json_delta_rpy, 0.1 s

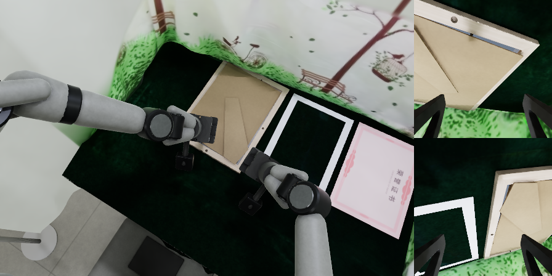R 493 -184 93, 34 26 -90, -2 96 27, 79. L 500 27 106, 40 11 -91, -33 94 -3, 79. Camera 237 -164 871, 31 18 -94, 50 -86 0

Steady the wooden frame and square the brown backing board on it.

{"right": {"position": {"x": -2.4, "y": -3.2, "z": 2.2}, "rotation": {"roll": -0.4, "pitch": 0.3, "yaw": -0.2}, "grip": 0.89}, "left": {"position": {"x": -2.0, "y": 2.6, "z": 2.6}, "rotation": {"roll": 0.4, "pitch": 0.0, "yaw": 0.4}, "grip": 0.89}}
